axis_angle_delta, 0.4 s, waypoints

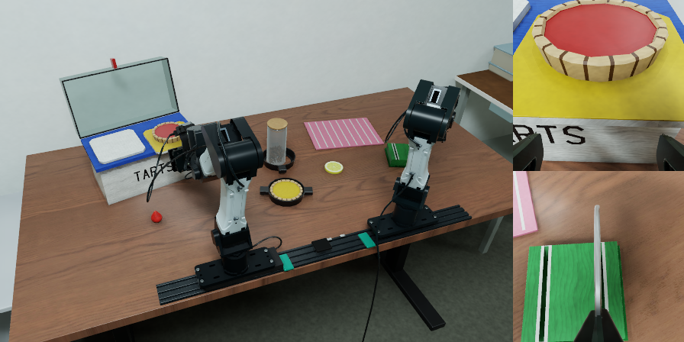R 253 -473 122, 64 -29 -71, -44 -90 -3, 3. L 381 296 154, 92 19 -34, 20 -98 0, 68. Camera -728 453 922, 75 -27 -61, -33 -94 0

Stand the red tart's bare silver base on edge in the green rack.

right position: -0.1 0.2 -2.6; rotation: -0.01 0.77 0.64 2.0; gripper: 0.0
left position: 0.3 0.0 0.3; rotation: 0.37 -0.92 0.11 0.6; gripper: 6.9
